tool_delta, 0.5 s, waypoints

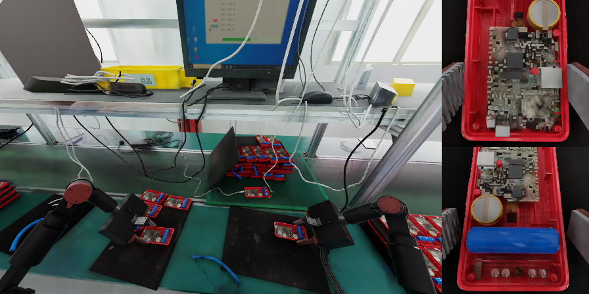R 306 607 311, -63 77 13, 19 -1 98, 70. L -284 606 307, 50 87 -4, -10 1 -99, 60. Base. Camera 629, 0 55 84, 100 0 0

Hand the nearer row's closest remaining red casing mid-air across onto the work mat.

R529498471501500500499 L524501467499500500491 B500500500
